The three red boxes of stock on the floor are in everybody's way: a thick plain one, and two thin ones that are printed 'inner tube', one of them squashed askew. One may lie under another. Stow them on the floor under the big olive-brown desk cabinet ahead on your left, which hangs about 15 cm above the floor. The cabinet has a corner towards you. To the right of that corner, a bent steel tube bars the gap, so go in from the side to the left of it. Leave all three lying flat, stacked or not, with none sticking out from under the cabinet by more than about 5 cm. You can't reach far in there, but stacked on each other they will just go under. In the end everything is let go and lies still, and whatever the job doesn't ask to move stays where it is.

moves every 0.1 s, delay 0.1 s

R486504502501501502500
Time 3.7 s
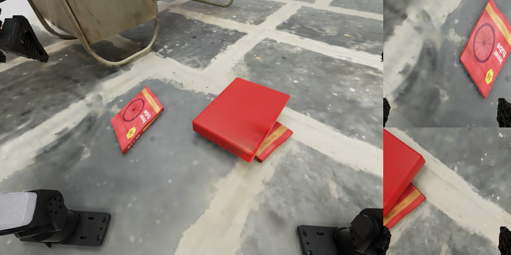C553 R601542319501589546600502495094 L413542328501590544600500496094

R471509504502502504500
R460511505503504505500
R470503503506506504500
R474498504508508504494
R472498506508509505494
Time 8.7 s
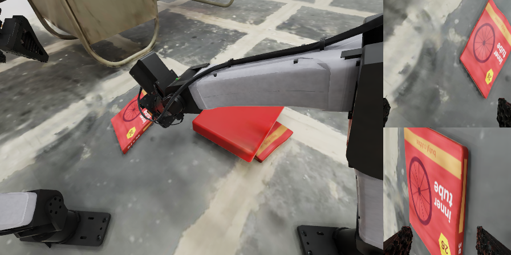C553 R467597337455572552565567464057 L413542328501590544600500496094

R480511504502500508500
R483506504502500507500
R488516501501499505500
R491521498500499503500
R493524497
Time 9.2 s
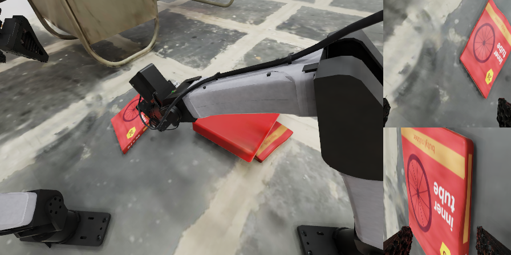C553 R463601338451569554561571465057 L413542328501590544600500496094

R493520497
R494517497
R493515497
R493515497
R494517497
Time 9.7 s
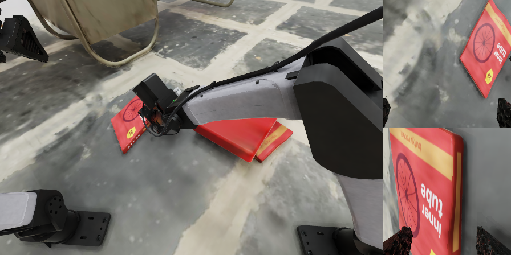C553 R463605339451568554561571465057 L413542328501590544600500496094

R495518496
R495517496
R495516496
R495513496
R495511496
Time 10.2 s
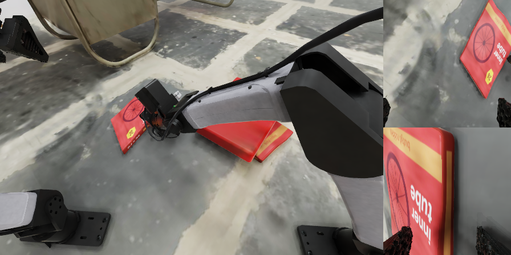C553 R463609338451568554561571465057 L413542328501590544600500496094

R495508496
R495508496
R495508496
R495509496
R495509496
R495509496
R495508496
R495508496
R496507496
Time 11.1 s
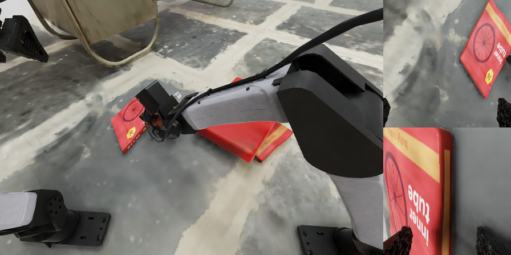C553 R463610338450568554560572465057 L413542328501590544600500496094

R497505497
R497505497
R497505497
R497505497
R497505497
R498505498
R499505498
R500505498
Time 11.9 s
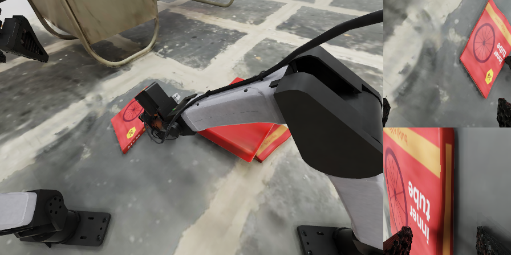C553 R462610338449567554560573466057 L413542328501590544600500496094

R501505498
R501505499
R501505499
R495507502
R490509505
R486509508
R487510507498500498500
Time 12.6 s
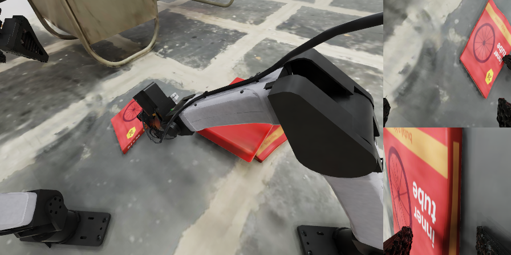C553 R458609340447565555558575467057 L413542328501590544600500496094

R491511505497500496500
R494511503497500495500
R494511503497500495500
R495511503497500495500
R500514500497500495494
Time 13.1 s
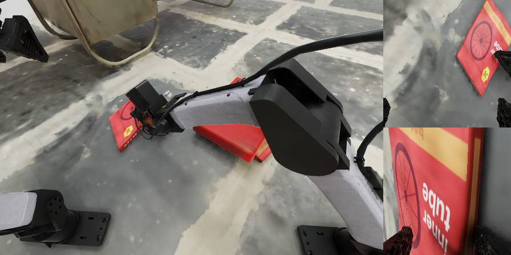C553 R453609343446564555557575467056 L413542328501590544600500496094

R505517497497500495494
R507517496497500495500
R508517495497500495489
R510519494497500495489
R510517495497500495460
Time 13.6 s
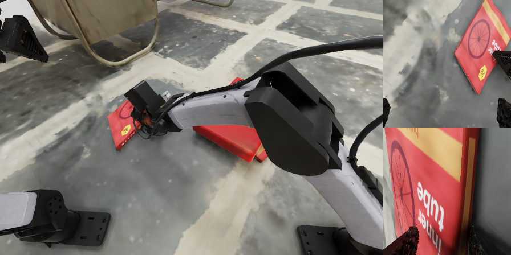C553 R453611343447565555557575467041 L413542328501590544600500496094

R510515495497500496460
R508508496497500496473
R508505496498500496473
R508505496498500495473
R508505496498500495490
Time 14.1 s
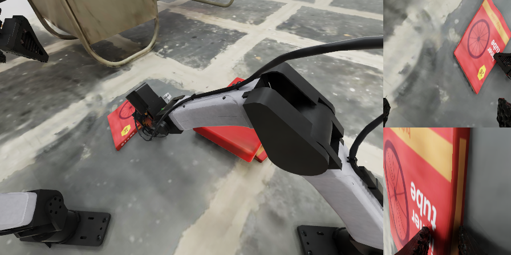C553 R453612342447565554557575466028 L413542328501590544600500496094

R508505496498500495490
R508505496498500495490
R508505496498500495490
R508505496498500496490
R508504496498500496490
R507503497498500496490
R507504496498500496490
R507503497498500496490
R507503497498500496490
R507503497498500496490
R507503497498500496490
R507504496498500496490
R507503496498500496490
R507503497498500496490
R507503497498500497490
R506494497498500497490
R506484497498500497490
R505471498499500498490
R502458500500500500490
R498447503502500502490
R494436506504500505490
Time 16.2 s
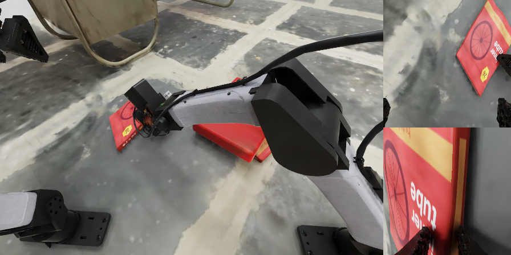C553 R456610341451570552562570463028 L413542328501590544600500496094

R493430507505500507490
R490424508506500509490
R488427510508500511490
R485430512509500513490
R485421513510500515490
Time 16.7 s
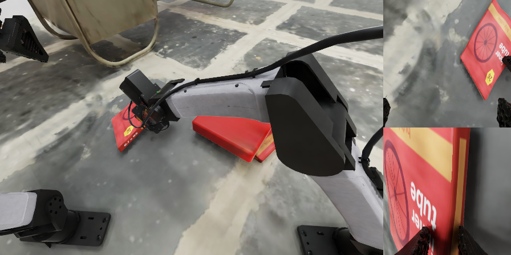C553 R458607339457576548567563460028 L413542328501590544600500496094

R483422514510500515490
R483423514511500516490
R481425515512500517490
R480426516512500518490
R479426517512500518490
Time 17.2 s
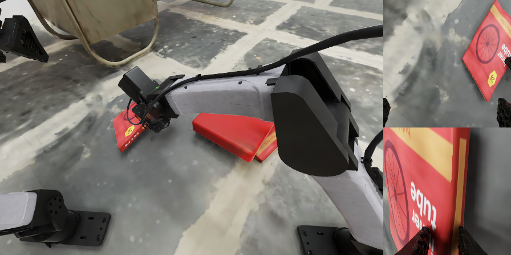C553 R460606338459578547569560459028 L413542328501590544600500496094

R479426517512500518490
R479426517512500518490
R479426517512500518490
R479426517512500519490
R479426517512500519490
R478426517513500519490
R478426517513500519490
R479426517512500518490
R500500500500500500490
hold
R499497501
R498496502
R502490497
R506485491502500502490
R509478487502501503490
R510472484503501503490
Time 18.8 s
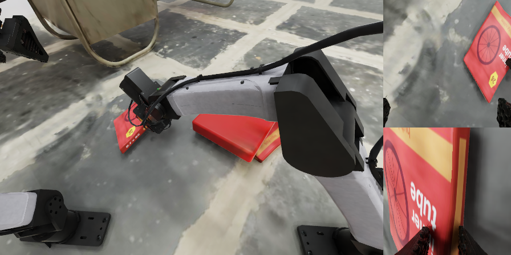C553 R462606336459579546569560459028 L413542328501590544600500496094

R508467486504501505490
R507462488505502506490
R506458490506502508490
R504453493507503509490
R503447495508503511490
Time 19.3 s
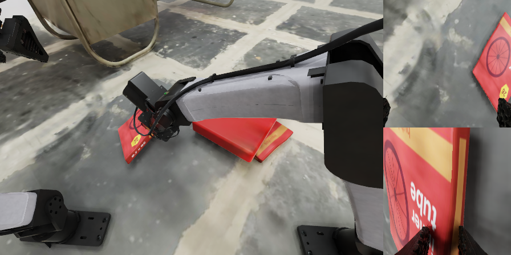C553 R469604326462582543572555459028 L413542328501590544600500496094

R501442497509504512490
R501436499511504514490
R500430502512505516490
R501424505514505518490
R494427511514505519490
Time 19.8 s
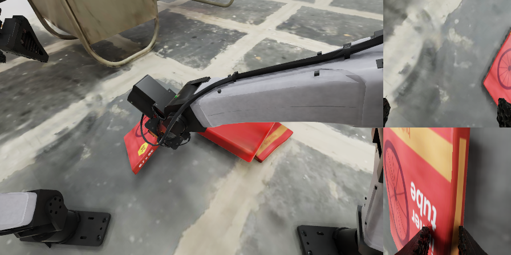C553 R476600318465584542574552458028 L413542328501590544600500496094

R495427512514505519490
R497427512514506519490
R503426510514506519490
R507421511515506520490
R500427514514505519490
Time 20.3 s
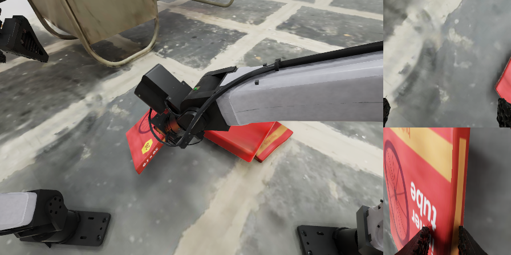C553 R483591315462581544572556459028 L413542328501590544600500496094

R502427515514505519490
R506429516514506518490
R515429515514506518490
R519427516514506518490
R523427519515506518490
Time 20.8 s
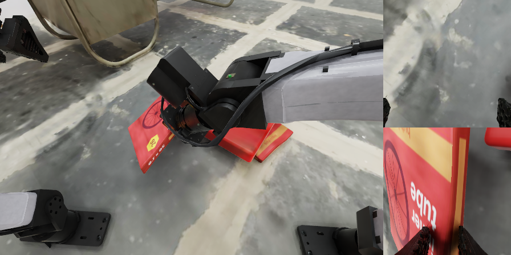C553 R490582313459578547569560459028 L413542328501590544600500496094

R526431522514506518490
R528437522514505516490
R530443522513504516490
R530447522513502515490
R530452523513501515490
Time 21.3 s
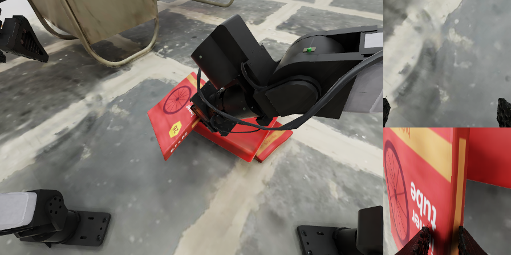C553 R507574316461576552564563456028 L413542328501590544600500496094

R529454524513500515490
R514455521513499515490
R513455521514499514490
R515455522514498514490
R510455520514498514490
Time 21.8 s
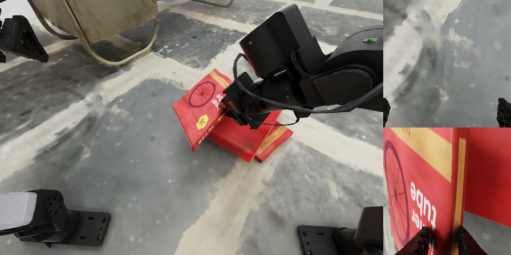C553 R521575319461577551562563453028 L413542328501590544600500496094

R516454524515499514490
R519455525516498513490
R511457521516497513490
R516456524517498512490
R518456524517497512490
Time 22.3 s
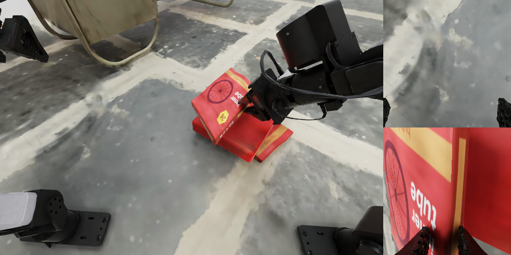C553 R534575323462577552559563450028 L413542328501590544600500496094

R511456522517497512490
R517459524518498510490
R516462523518496510490
R510462521518495510490
R507467522518496509490
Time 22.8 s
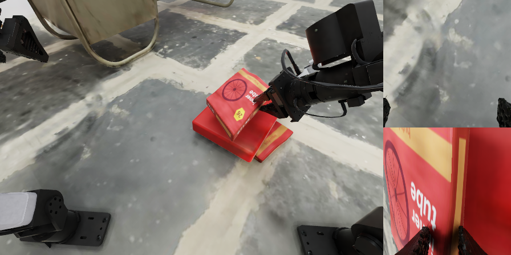C553 R546577325462577551557563447028 L413542328501590544600500496094

R500469521519496509490
R498471521520496509490
R497465525521496509490
R494460529523497509490
R490457530525497510490
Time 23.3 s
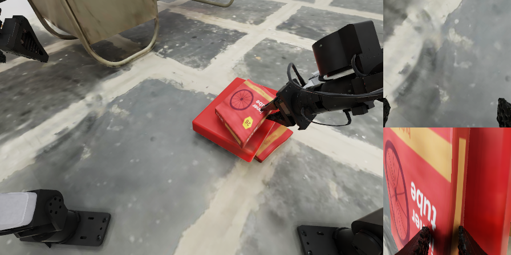C553 R550583324461579547557561445028 L413542328501590544600500496094

R489461529524497509490
R490462528523497509490
R490460529523498509490
R490462528522498509490
R491463527521498509490
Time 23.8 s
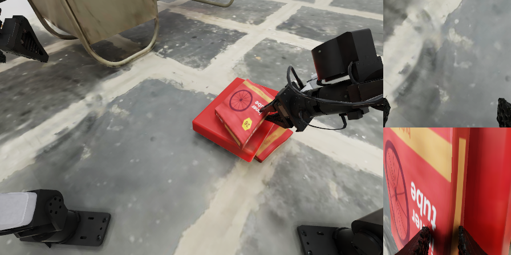C553 R550586324460578549557563447028 L413542328501590544600500496094

R491461527521498509490
R491460526520498508490
R491459525520498508490
R491459525520498508490
R491459525519498508490
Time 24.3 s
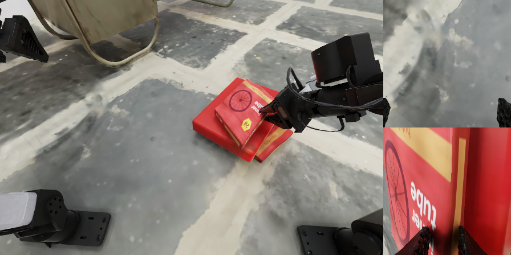C553 R550586325460577550557563448028 L413542328501590544600500496094

R491459525519498508490
R491459525519498508490
R491459525519498508490
R491459525519498508490
R491459525519498508490
R491459525519498508490
R491461524518499507490
R492466522517499505490
R493470520515500504490
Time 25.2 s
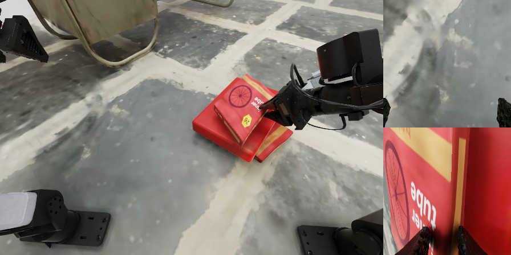C553 R549584326457573553555568452028 L413542328501590544600500496094

R494471519514500504490
R494472519514500504490
R494472519514500504490
R494472519514500504490
R494473519513500504490
R494473518513500504490
R494474517512500504490
R494476516512500503490
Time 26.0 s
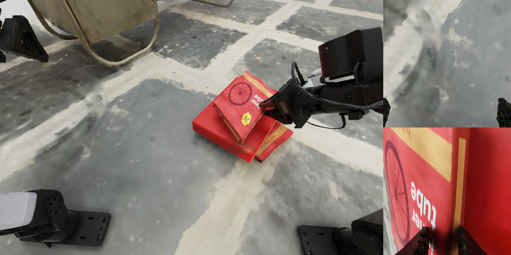C553 R549582327456572554555569453028 L413542328501590544600500496094

R495476516511500503490
R495476516511500503490
R495477516511500503490
R495477516511500503490
R495477516511500503490
R495477516511500503490
R495477516511500503490
R495478515511500503490
R496480513509500503490
R497484510507500502490
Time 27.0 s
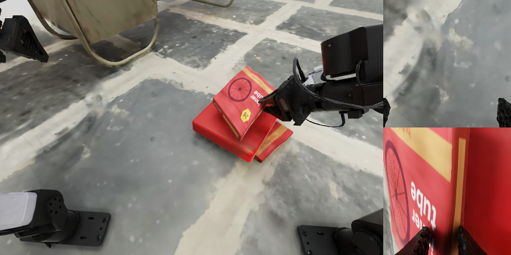C553 R549580329455568558554572457027 L413542328501590544600500496094

R497488507505500501490
R498490506504500501490
R498490506504500501490
R498490506504500501490
R498490506504500501490
R498490506504500501490
R498490506504500501490
R498490506504500501490
R498490506504500501490
R498491506504500501490
R499494504
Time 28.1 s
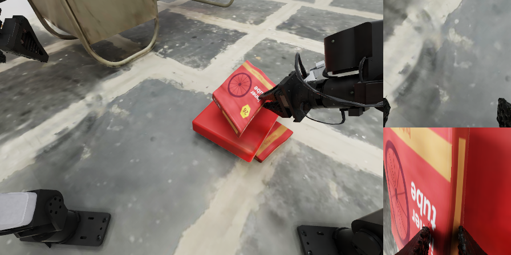C553 R548577331454566560553574459027 L413542328501590544600500496094

R500498502
hold
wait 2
R500506499499500499490
R500512499
R500518499498500498490
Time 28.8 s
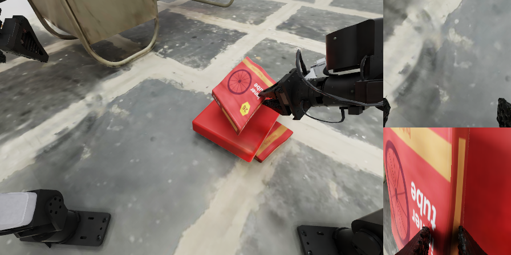C553 R548576331454564561553575461027 L413542328501590544600500496094

R501524498496500497490
R503532496494501496490
R504540494492501496490
R504546493491501495490
R504547493491501494490
